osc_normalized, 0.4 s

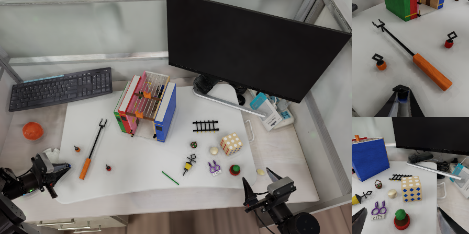R 235 -240 110, 94 34 -10, 33 -94 -11, 87. L 319 402 23, 54 -72 -44, -80 -60 1, 15. Camera 38 24 851, 49 -2 -87, -4 -100 0

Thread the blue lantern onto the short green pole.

[0.000, 0.000, 0.000, 0.000, 0.000, 0.000, -1.00, 0.001, -0.002, 0.004, -0.007, -0.004, 0.001, 1.00]
